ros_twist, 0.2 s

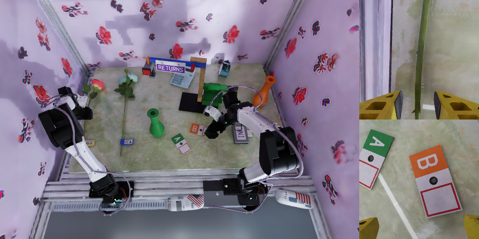R 265 -166 84, 11 52 -85, 83 -52 -21, 80. L 389 504 25, 29 9 -95, 6 -100 -8, 31. Camera -188 -22 942, 51 1 -86, -2 -100 -2

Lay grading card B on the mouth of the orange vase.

right_twist: {linear: {x: -0.002, y: 0.001, z: -0.043}, angular: {x: -0.03, y: -0.30, z: 0.40}}
right_gripper: {position: 0.080}
left_twist: {linear: {x: 0.002, y: 0.000, z: -0.001}, angular: {x: 0.00, y: 0.00, z: 0.00}}
left_gripper: {position: 0.030}
